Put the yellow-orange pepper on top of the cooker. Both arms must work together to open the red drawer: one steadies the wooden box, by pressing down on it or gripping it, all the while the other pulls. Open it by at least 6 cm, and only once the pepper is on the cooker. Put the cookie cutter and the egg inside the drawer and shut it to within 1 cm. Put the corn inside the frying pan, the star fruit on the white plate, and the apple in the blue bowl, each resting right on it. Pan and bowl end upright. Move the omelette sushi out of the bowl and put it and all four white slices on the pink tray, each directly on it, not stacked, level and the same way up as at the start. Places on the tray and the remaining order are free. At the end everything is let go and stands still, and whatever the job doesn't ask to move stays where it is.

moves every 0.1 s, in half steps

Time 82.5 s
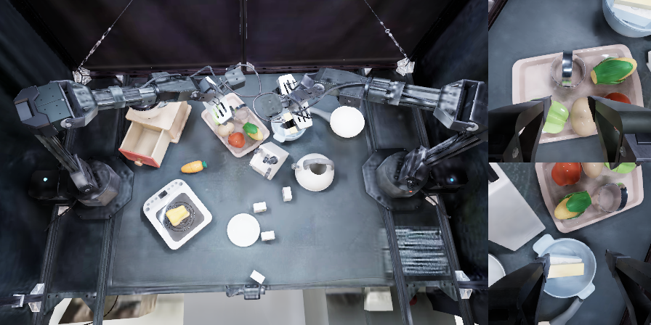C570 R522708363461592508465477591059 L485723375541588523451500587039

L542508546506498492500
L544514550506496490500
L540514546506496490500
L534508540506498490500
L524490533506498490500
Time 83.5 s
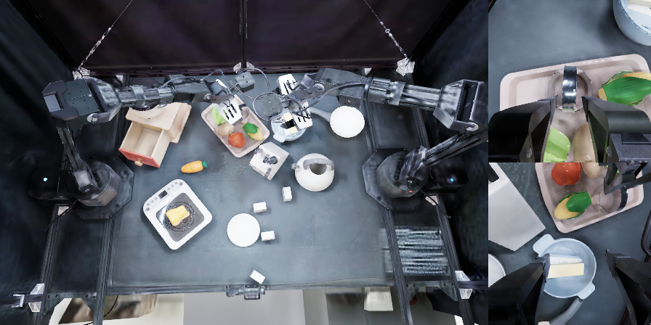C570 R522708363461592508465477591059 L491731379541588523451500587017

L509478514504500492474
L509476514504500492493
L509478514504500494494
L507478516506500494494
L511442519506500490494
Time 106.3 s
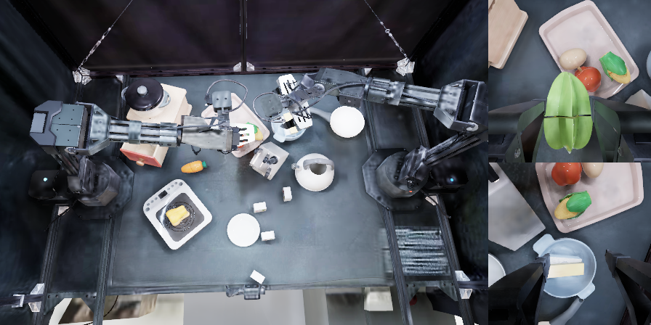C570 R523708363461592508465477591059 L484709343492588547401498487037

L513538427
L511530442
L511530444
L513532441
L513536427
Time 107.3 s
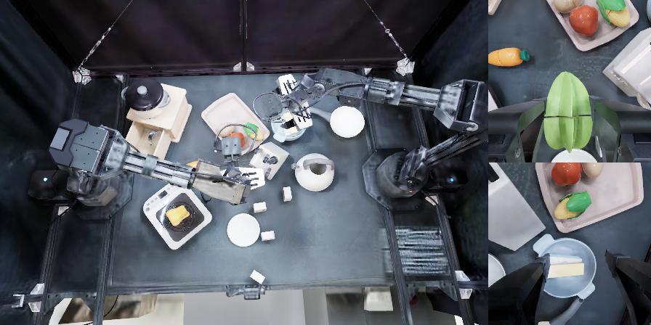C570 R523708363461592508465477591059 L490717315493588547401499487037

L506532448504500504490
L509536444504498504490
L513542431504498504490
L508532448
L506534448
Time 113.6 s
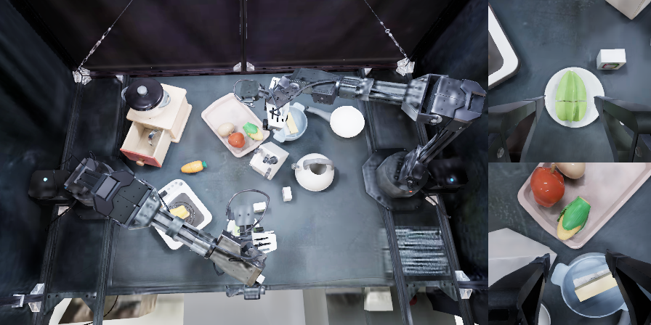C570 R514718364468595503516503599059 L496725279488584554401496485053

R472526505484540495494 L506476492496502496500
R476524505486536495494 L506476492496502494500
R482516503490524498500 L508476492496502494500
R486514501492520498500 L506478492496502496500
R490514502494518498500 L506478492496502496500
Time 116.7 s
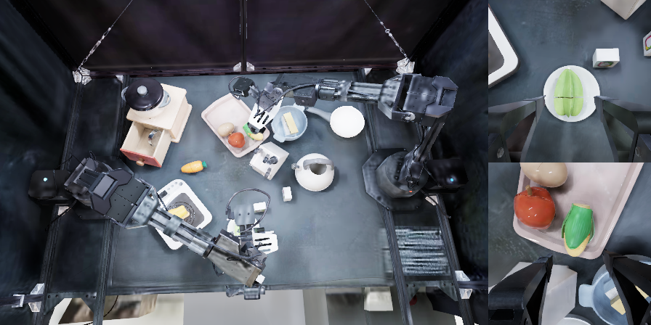C570 R509728364473596499552515584053 L497722278491585552401498486053

R500554504
R502558498
R498560496
R498560494
R498550492
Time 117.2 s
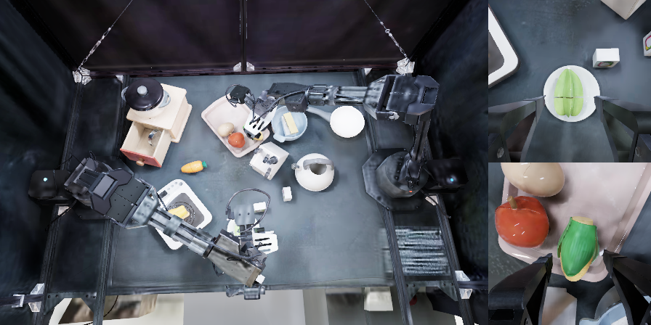C570 R507738365474596500552514584053 L497722278491585552401498486053

R504532494
R508520494
R506508496
R502502498500498500500
R502500500500498500460
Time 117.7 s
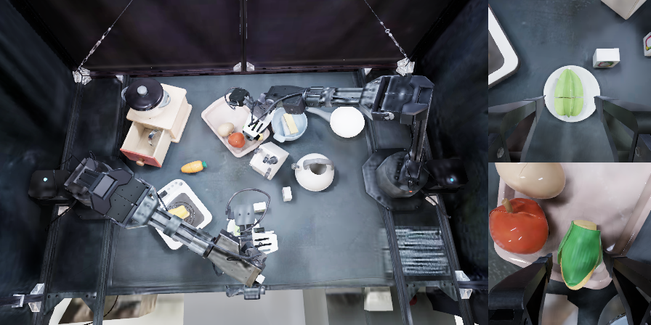C570 R506741364474597500552514584049 L497723278491585552401498486053

R502500500500498500460
R502500498500498500460
R502500498500498500460
R502500498500498500460
hold
R502468500
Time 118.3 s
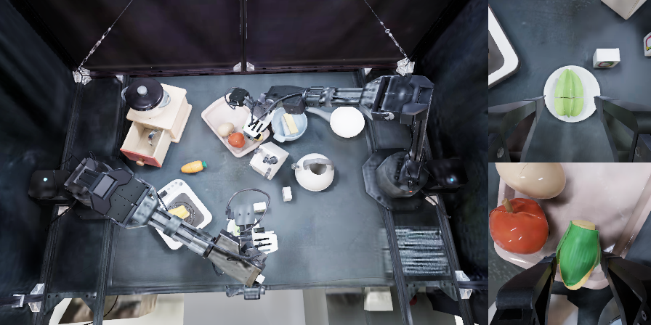C570 R506741364474597499552514584044 L497723278491585552401498486053

R500434500500498502490
R498408502
R498394502
R500426504
R500456504
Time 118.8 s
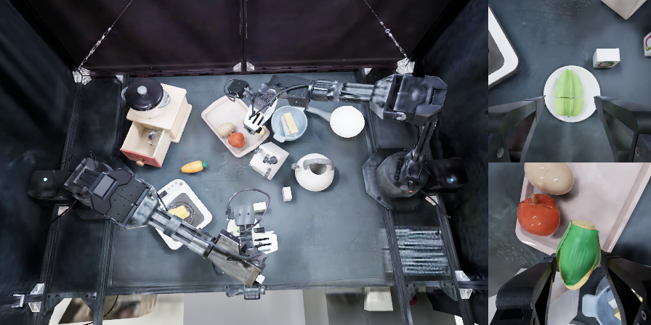C570 R506729364475597498551515585044 L497723278491585552401498486053

R500478506
R498480504
R498480506
R500480504
R498480506
R498480506
R498480506
R500482506
R500482506
R500486504
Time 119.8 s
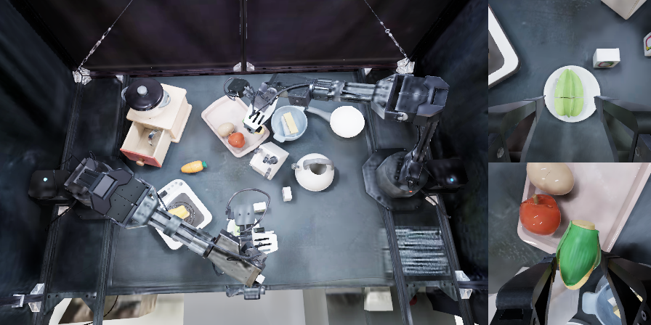C570 R506728364474597498550515585044 L497723278491585552401498486053

R500488504
R500488504
R500492504
R500494504
R500494504
R500494504
R500494504
R500494504
R500494502
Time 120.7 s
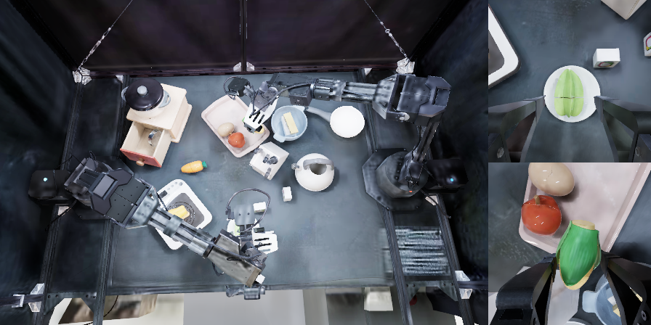C570 R506726364473596499551515585044 L497723278491585552401498486053

hold
hold
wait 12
R528494509498500498490
R555486517
R555492515498502498490
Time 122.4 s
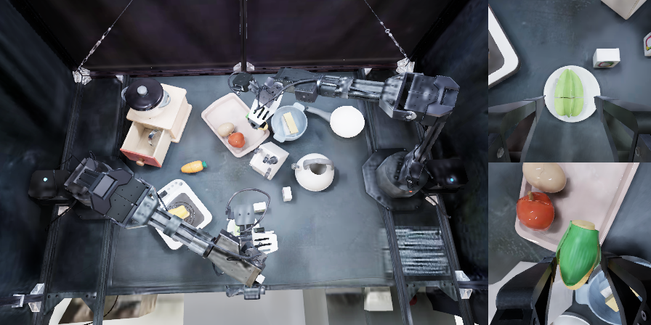C570 R509724365472596499551515585044 L497723278491585552401498486053

R566500507
R576506500496498494490
R586504500496498494490
R592508504496500494490
R594514500494500494490
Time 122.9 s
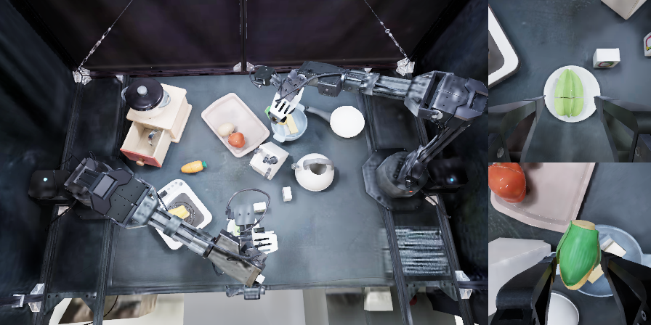C570 R526721369473596499552515584044 L497723278491585552401498486053

R594518500494498494490
R592522500494498496490
R592526500494500496490
R592526498494500496490
R564526497496500494490
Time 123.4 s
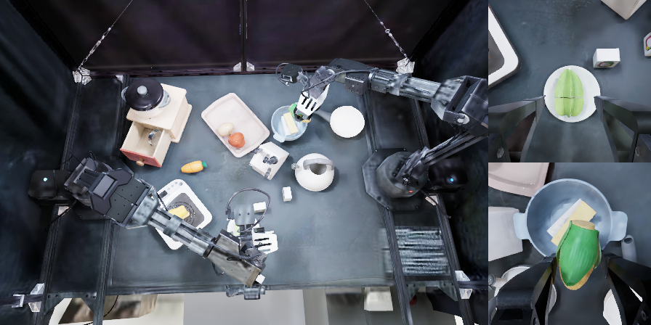C570 R544722371474596498553516584044 L497723278491585552401498486053

R562526495496500494490
R572528493494498496490
R588528498494498496490
R564526499494500496490
R564530495494500496490
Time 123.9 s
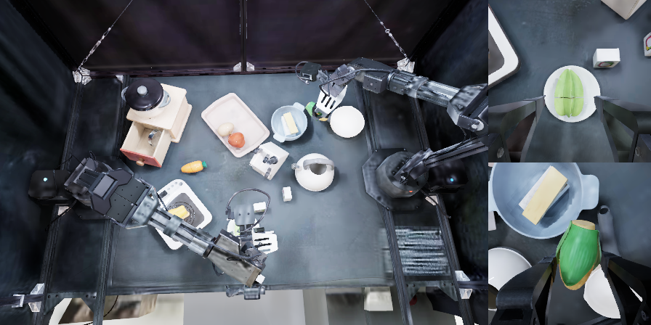C570 R557723373474597499553515584044 L497723278491585552401498486053

R570532491494498496490
R586534494494500496490
R562530493494500496490
R560532491492500496490
R569538489492498498490
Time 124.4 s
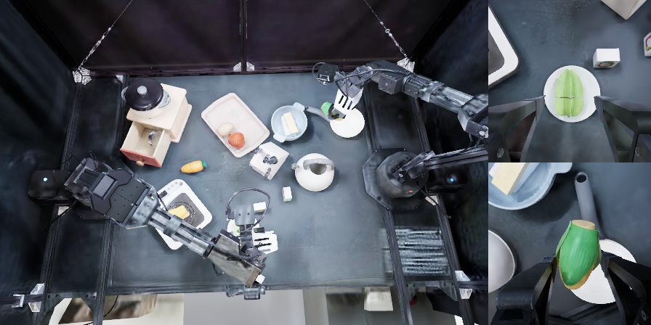C570 R571726374474597500552514584044 L497723278491585552401498486053

R584540492492500498490
R578552492492502498490
R563560487492502498490
R549560484490502498490
R531560479490500498490
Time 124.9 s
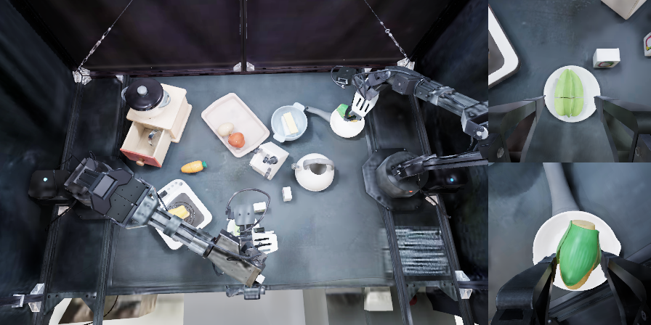C570 R584732376474596502553513584044 L497723278491585552401498486053

R517560479488500497490
R507556476488498497490
R507550476488498497490
R507538478490498496490
R507536478490500496490
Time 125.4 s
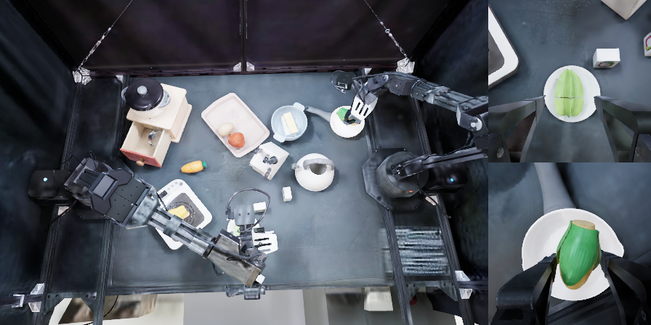C570 R585738376474596502553513584044 L497723278491585552401498486053

R507538476490500498490
R505542474488498497490
R505540474488498497490
R505532474488498497490
R505526476488498495490
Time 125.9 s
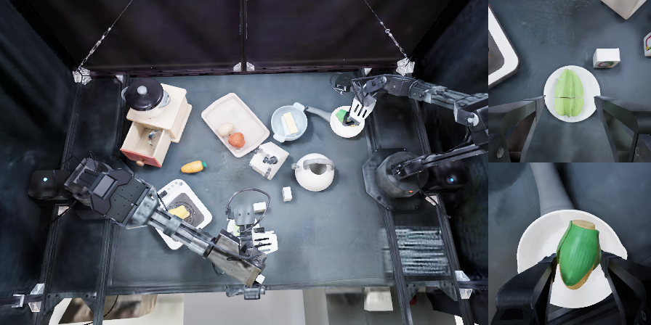C570 R585740376473596502553513584044 L497723278491585552401498486053

R503522474490498498490
R501518476492496498490
R501518476492496498490
R503518476490496498490
R503520476490496498490
R503520476490496498490
R503520476490498498490
R503520476490498498490
R503520476490498498490
R503520476490498498490
R503520476490498498490
R503520476490498498490
R503520476490498498490
R503520476490498498490
R503520476490498498490
R503520476490498498490
R503520476490498498490
R503520476490498498490
R503520476490498498490
R503520476490498498490
R503520476490498498490
R503520476490498498490
R503520476490498498515
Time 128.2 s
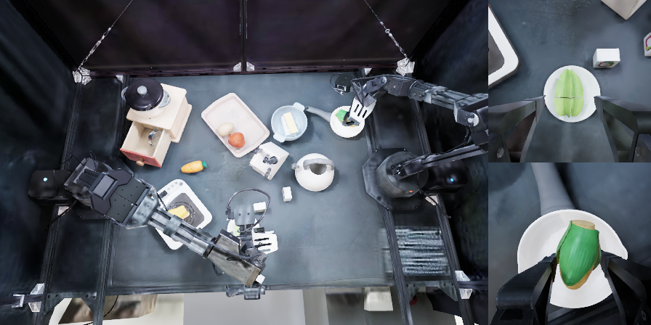C570 R585740376473596502553513584044 L497723278491585552401498486053

R503520476490498498515
R503520476490498498513
R503520476490498496500
R503520476490496496500
R503520478490498498500
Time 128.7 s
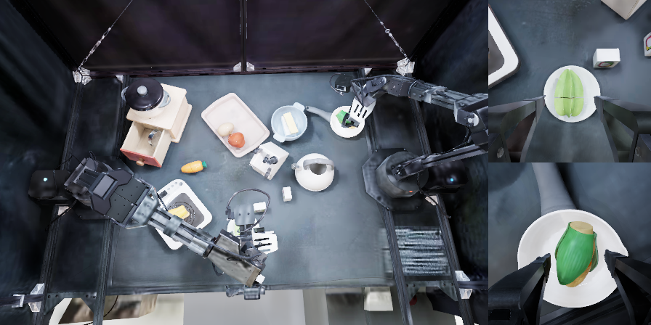C570 R585740376474596502552513584057 L497723278491585552401498486053

R503520478490498498500
R509492478488496497500
R515464481486494495500
R497446484488502493500
R475444485488510491500
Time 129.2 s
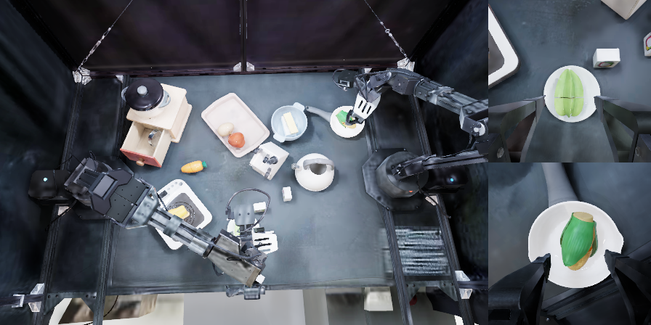C570 R586734375475597499553515583057 L497723278491585552401498486053

R445468479489516487500
R425490476489520483500
R431504479491516486500
R431508481495516486500
R429510483497522486500
